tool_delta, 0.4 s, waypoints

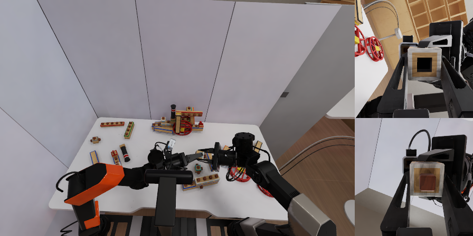R 109 543 313, -88 37 31, -20 30 -93, 31. L 111 546 313, 94 -6 33, 4 -95 -30, 33. Camera 808, 3 72 70, 100 -4 0

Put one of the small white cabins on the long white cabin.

R502501502499501501469 L500502498500500500521
